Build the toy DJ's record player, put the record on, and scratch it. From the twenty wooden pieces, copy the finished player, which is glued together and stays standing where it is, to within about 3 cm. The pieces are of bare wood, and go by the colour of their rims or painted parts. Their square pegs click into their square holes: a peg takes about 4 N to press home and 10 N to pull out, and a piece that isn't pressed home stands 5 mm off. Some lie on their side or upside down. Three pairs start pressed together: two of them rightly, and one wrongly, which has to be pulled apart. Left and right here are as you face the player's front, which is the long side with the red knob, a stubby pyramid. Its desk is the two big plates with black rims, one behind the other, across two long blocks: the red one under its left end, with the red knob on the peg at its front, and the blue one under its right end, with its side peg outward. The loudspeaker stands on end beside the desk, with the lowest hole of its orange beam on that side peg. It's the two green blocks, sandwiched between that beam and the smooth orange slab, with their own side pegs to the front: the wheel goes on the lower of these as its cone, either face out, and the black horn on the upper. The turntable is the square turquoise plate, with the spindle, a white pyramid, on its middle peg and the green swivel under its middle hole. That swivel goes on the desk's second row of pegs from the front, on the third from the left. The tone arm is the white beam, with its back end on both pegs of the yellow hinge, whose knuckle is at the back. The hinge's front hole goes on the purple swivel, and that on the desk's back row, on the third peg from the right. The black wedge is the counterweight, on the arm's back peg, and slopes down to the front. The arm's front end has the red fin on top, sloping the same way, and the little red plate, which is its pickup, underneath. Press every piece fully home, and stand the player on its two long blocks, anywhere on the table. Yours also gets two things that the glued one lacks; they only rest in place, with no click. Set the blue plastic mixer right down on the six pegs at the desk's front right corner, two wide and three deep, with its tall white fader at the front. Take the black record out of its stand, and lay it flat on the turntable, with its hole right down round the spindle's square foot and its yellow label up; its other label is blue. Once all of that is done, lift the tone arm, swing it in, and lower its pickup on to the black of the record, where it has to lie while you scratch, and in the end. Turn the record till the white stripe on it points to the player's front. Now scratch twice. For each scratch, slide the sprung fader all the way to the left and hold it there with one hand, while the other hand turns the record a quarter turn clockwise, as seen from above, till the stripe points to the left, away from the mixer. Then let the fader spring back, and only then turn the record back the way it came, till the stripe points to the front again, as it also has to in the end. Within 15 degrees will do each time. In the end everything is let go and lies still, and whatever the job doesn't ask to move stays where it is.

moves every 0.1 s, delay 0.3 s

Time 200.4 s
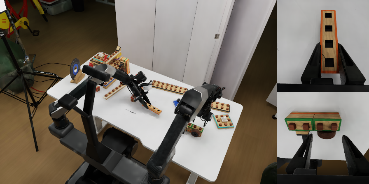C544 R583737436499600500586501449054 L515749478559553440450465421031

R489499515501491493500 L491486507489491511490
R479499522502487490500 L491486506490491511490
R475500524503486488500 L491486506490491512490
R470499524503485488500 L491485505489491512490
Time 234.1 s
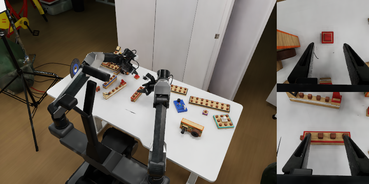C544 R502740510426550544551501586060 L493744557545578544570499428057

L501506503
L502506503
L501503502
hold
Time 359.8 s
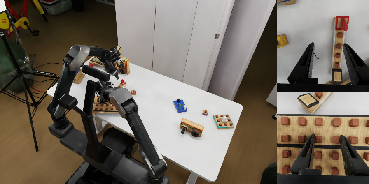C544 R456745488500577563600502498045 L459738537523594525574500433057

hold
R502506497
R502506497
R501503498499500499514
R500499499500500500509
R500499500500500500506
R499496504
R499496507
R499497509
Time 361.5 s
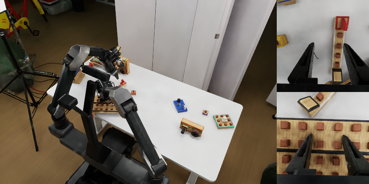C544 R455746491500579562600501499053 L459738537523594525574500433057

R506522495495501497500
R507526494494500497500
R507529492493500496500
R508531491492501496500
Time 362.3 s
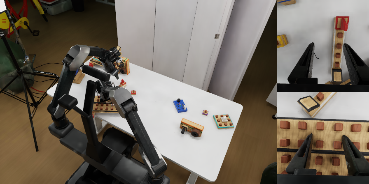C544 R455746491500578562600501500053 L459738537523594525574500433057

R513545483487500493500
R514548481486500493500
R515551479485501492500
R516553477484500492500
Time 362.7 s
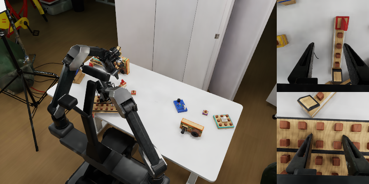C544 R455747491500578562600501500053 L459738537523594525574500433057

R516553477483500492500
R517555475482500491500
R518556474482501490500
R519560472481501490500
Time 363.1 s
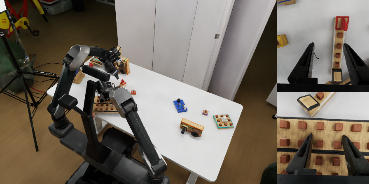C544 R456747490499579562600501500053 L459738537523594525574500433057

R520562470480501489500
R520562470480501489500
R521565468479501489500
R521565468479501489500
R521564468479501489500
R521564468479501489500
R521564468479501489500
R521564468479501489500
R521565468479501489500
R521564468479501489500
R521564468479501489500
R521565468479501489500
R521564468479501489500
R521564468479501489500
R521564468479501489500
R521564468479501489500
R500500500500500500500
hold
R502506497
R502506497
R501494499499500499500 L508499501
R500481501500500500500 L516499502
R510475505500500498500 L520500501
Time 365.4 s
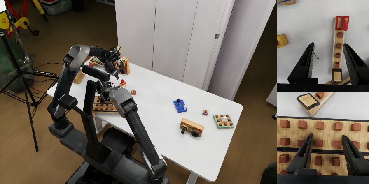C544 R456747490499579562600500500052 L459738537523594525574500433057

R519471510502499495500 L520500500
R531477511502500493500 L517500500
R538481512501501491500 L515501500
R541484510500500491500 L511502499
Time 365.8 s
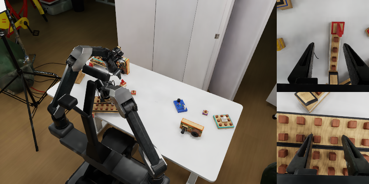C544 R459745489502582556600494504053 L465738537523594525575500433057

R537486509500499491500 L509503499
R538487506499499491500 L507504500
R538488505498499491500 L506505500
R539488504498499491500 L504506500
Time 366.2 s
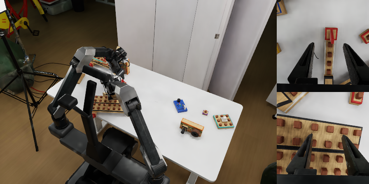C544 R474742492514583554598480507053 L469739537523594525574500433057

R538488503498499491500 L503506500
R538488502498499492500 L503506500
R538489500497499492500 L502507500
R539488498496499491500 L501505500
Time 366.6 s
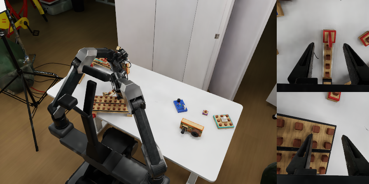C544 R488741492524584548593466513053 L471741538523594526574500433057

R538488498496498491500 L500503499
R537488497496498492500 L500501499
R538488496496499492500 L501499500
R538489494495498493500
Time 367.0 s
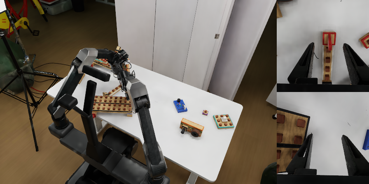C544 R503740490533585541587456521053 L471743538523594525574500433057

R538489493494498493500
R538489491494498493500
R536490491494498493500
R536490489494498493500
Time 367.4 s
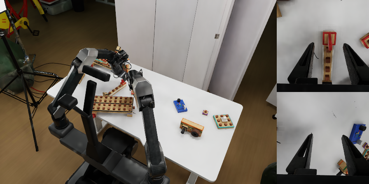C544 R517739486541586532581450531053 L471743538523594525574500433057

R536490488493498493500
R536490486492498494500
R535491486492498494500
R535491484492498495500
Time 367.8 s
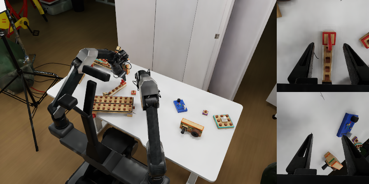C544 R531739481548585522574448543053 L471743538523594525574500433057

R534492483492498495500
R534491482491498495500
R532492481490497496500
R532493480491497497500
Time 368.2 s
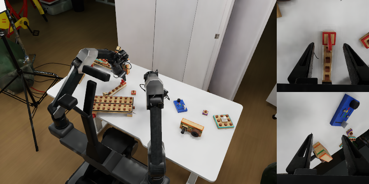C544 R544738474553584511567451555053 L471743538523594525574500433057

R531492478491498497500
R530492477490498497500
R529493477489497497500
R528493475489497498500
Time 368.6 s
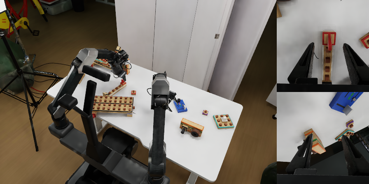C544 R556738465555583499562460568053 L471743538523594525574500433057

R528493474489498499500
R526492474490498499500
R524493475490498500500
R520493477492498500500
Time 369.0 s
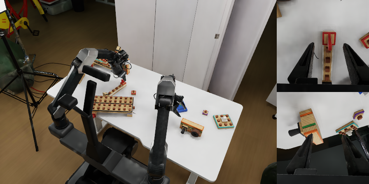C544 R566737454557581485557475578053 L471743538523594525574500433057

R518493480493498500500
R514493484495499500500
R512494486496499499500
R510495489497499499500
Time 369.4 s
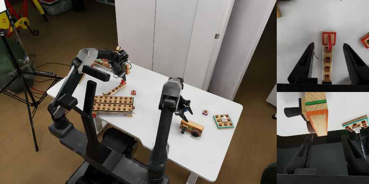C544 R573737444556579475553490584053 L471743538523594525574500433057

R509495490497499500500
R509496493
R508497494499500499500
R506498496
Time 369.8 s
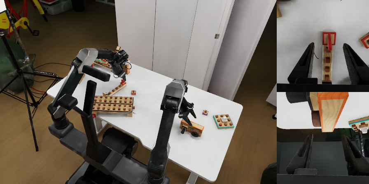C544 R576737439554578469551498586053 L471743538523594525574500433057

R506499497500500499500
R505501498
R504502500
R503502502502500498500
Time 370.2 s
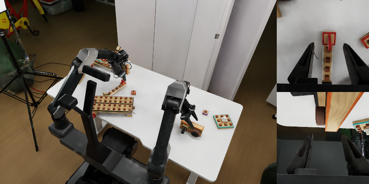C544 R578738436553577466551503586053 L471743538523594525574500433057

R503502502502500498500
R503500503503500498500
R503498502502500498500
R503496503502500498500
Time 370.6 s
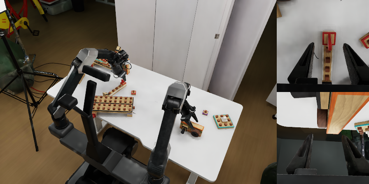C544 R578740435553577466551503586053 L471743538523594525574500433057

R503496503502500498500
R503496503503500498500
R503496503503500498500
R502497502
R501498501
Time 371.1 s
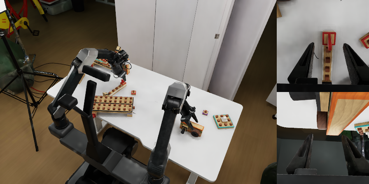C544 R578740435554577466551502586053 L471743538523594525574500433057

R501498501
hold
hold
hold
hold
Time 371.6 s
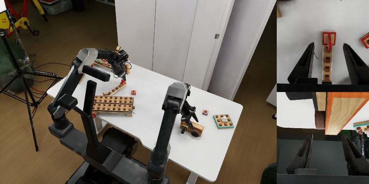C544 R579740436554577467551501586053 L471743538523594525574500433057

hold
L501510500
L502518500500501500500
L501521499
L501518499
L501513500
L501511500
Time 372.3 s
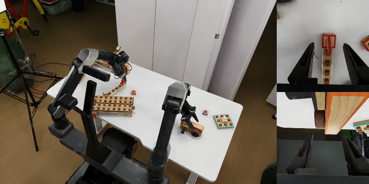C544 R579740436555577467551501586053 L472747538524594526574500433057

L501510499
L501509499
L500507499
L500507500
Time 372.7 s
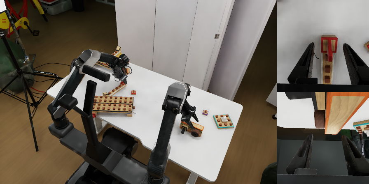C544 R579740436555577467551501586053 L473751538523594526574500433057

L501507500
L500505500
L500503500
hold
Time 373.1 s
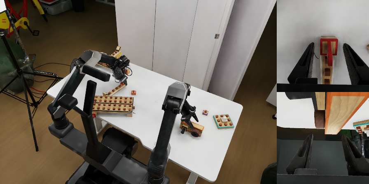C544 R579740436555577467551501586053 L473754538524594526574500433057

hold
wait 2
L500500500500501500460
L500500500500501500460
L500500500500500500460
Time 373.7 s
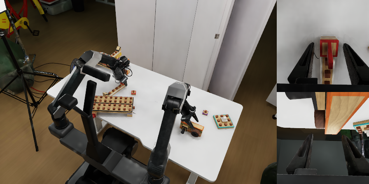C544 R579740436555577467551501586053 L473754538523594525574500433057

L500500500500500500470
L500500500500500500470
L500500500500500500470
hold
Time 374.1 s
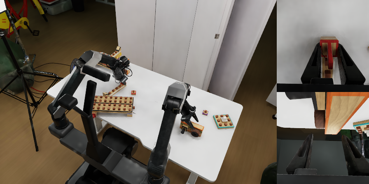C544 R579740436555577467551501586053 L473754538523594525574500432031

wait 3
L500491500
L500482500
L505479495499507500490
L512478490500514500490
L516482486500517500490
L517488483499518500490
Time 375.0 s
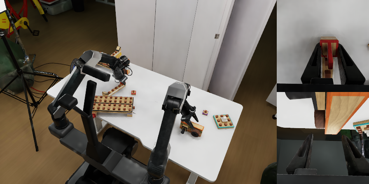C544 R579740436555577467551501586053 L473752537522595523571500430031

L516491482499518500490
L515494482500518500490
L515493481500519500490
L514492481500519499490
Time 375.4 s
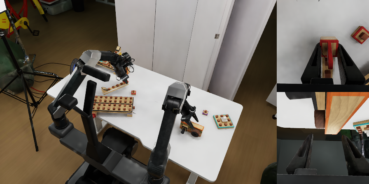C544 R579740436555577467551501586053 L479746531527595516551500414031

L513493482500517499490
L511493483500516499490
L510494485500514499490
L508495487500512499490
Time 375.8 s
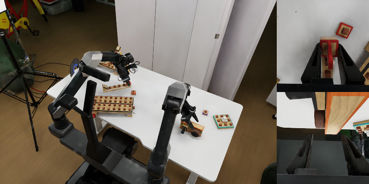C544 R579740436555577467551501586053 L484743524531595508526500403031

L507496488500510499490
L507497489499509499490
L506500491499508500490
L505502494500506500490
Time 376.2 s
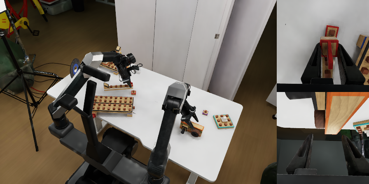C544 R579740436555577467551501586053 L487742519533594503509500400031

L504504497500504499490
L504504498
L503505500
L502505500
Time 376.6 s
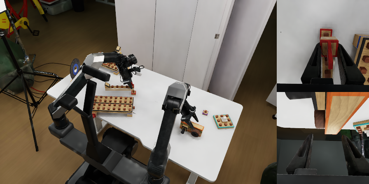C544 R579740436555577467551501586053 L489743517534594499500499400031

L502507500
L501507500
L501504500
hold
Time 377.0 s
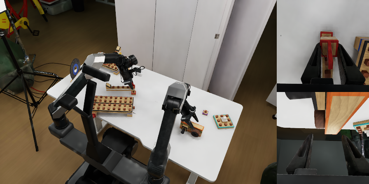C544 R579740436555577467551501586053 L490745518535594500499500400031

hold
hold
hold
L502501500500503501490
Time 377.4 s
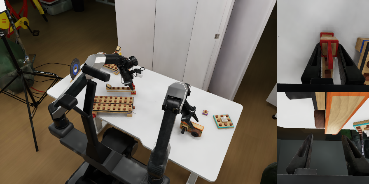C544 R579740436555577467551501586053 L491746518534594499499499400031

L504503501500504502490
L504503502
L503503501
L501503500
L500503500
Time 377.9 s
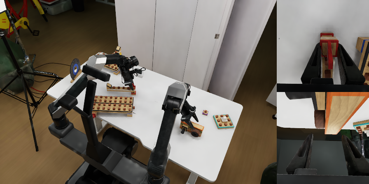C544 R579740436555577467551501586053 L491747518532595498496499400031

L500503499
L499503499
L499501499500500501490
hold
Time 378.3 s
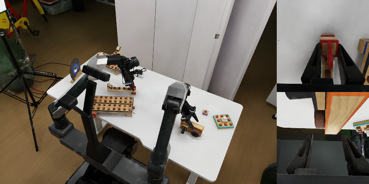C544 R579740436555577467551501586053 L492749518532595498496499400031

hold
hold
hold
L499503499
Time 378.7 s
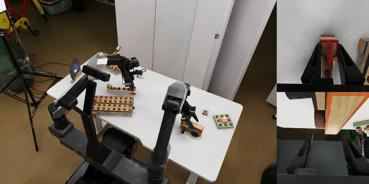C544 R579740436555577467551501586053 L491749518532595497496499400031

L498506499500500501490
L496508499
L496509499499500502490
L495510498499501503490
L494512498499501503490
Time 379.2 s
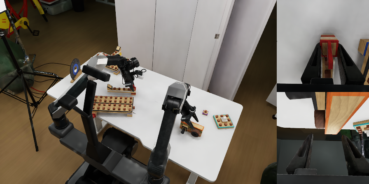C544 R579740436555577467551501586053 L492749518533594498496499400031

L493514497498500504490
L492515497497499505490
L490516496497499506490
L489518496497500507490
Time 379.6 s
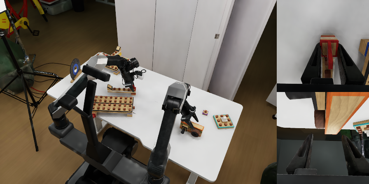C544 R579740436555577467551501586053 L492750518533594498495500400031

L489519496497500507490
L488521495496499508490
L487523494496499509490
L486525494496500509490
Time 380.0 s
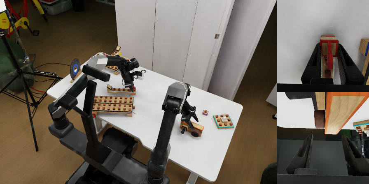C544 R579740436555577467551501586053 L491751518533595498495500400031

L484528493495500510490
L500500500500500500490
hold
L498503499
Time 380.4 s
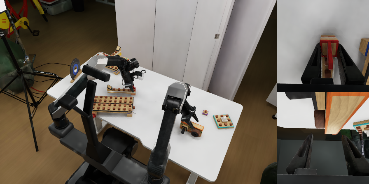C544 R579740436555577467551501586053 L491751518532595498495500400031

L498503499
R501501500500500500525 L499501500500500501524
R501501499500499500525 L500500500500500500524
R504510497500499500514 L499499500500500500519
R507520495 L500497500
R505516495 L500498500
R503515495 L498493500
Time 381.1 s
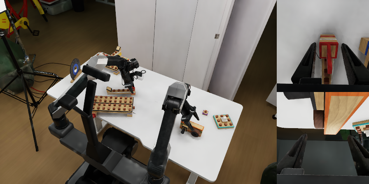C544 R580741436555577469550499587077 L491751517532595498495500400052

R504516497 L498489500
R504517495 L499487501
R503512496 L499491502
R501507497 L499492502
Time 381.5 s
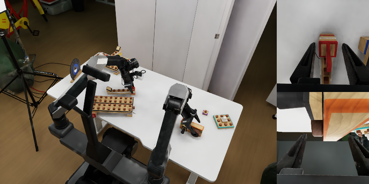C544 R582746435556577469550498586077 L490749517531595497495499400052

R500505498 L498491501
R500505498 L499491502
R501505499 L498492502
R501505499 L499492502
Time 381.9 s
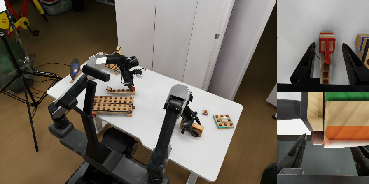C544 R582749434555577469550498586077 L490745517532595498494499400052

R500505498 L498493502
R500504498 L498496502
R500503498 L499499502
R500502499 L499501502
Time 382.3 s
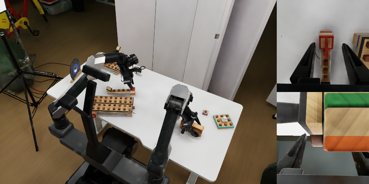C544 R583750434555577469550498586077 L490741517532595498494500400052

R500502499 L499501502
R500502499 L499502502
R500502499 L499501502
L499501502
